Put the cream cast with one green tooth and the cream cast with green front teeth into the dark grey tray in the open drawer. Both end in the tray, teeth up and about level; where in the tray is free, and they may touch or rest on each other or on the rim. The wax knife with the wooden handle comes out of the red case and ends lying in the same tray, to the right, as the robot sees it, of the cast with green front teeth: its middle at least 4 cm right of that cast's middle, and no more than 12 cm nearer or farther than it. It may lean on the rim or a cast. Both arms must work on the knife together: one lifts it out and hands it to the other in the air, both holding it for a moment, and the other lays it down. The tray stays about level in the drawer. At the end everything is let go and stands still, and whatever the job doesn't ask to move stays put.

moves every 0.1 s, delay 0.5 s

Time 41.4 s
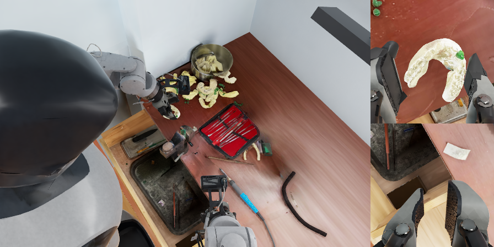C560 R522730306497585552600501504020e511678195 L490743399547588503507500400057e381685412

L472504482500518501500
L472505481500519501500
L472504481500519501500
L472504482500519501500
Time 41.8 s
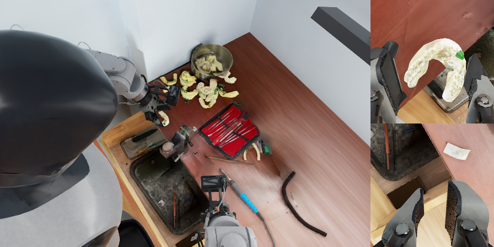C560 R522730306497585552600501504020e511678195 L479743391546588491479500402057e373678412

L472505481500519501500
L472505480500518501500
L477512476499517501500
L482519473499516501500
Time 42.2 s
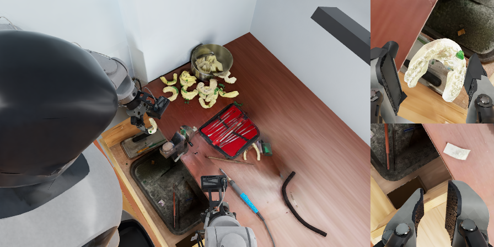C560 R522730306497585552600501504020e511678195 L469744383542588478453500412057e367670411

L488516478499511501500
L499518480499505501500
L507525479
L509530477
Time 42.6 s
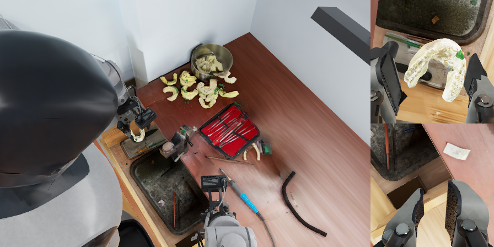C560 R522730306497585552600501504020e511678195 L458745375534589468431501428057e363664411

L505520484
L505520484
L509526483
L509530478
